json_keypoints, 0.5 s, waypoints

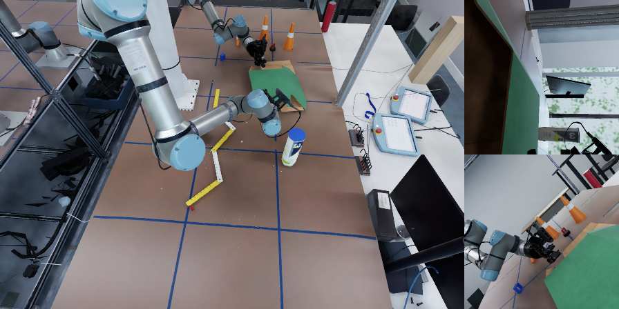R 523 -161 187, -7 98 -19, 74 -8 -67, 0. L 527 194 108, 48 -87 -12, 5 -11 99, 30. Camera 421 -1128 995, -4 57 -82, 100 7 0
{"right": {"points": [531.2, -278.3, 210.2, 515.6, -160.1, 193.6, 530.4, -161.7, 180.3]}, "left": {"points": [468.9, 297.8, 123.3, 528.2, 191.0, 133.2, 525.6, 196.7, 83.7]}}

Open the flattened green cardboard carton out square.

{"right": {"points": [528.9, -278.2, 207.8, 513.5, -160.0, 191.0, 528.3, -161.6, 177.7]}, "left": {"points": [451.5, 313.4, 100.6, 520.2, 211.9, 96.5, 518.1, 224.8, 48.1]}}
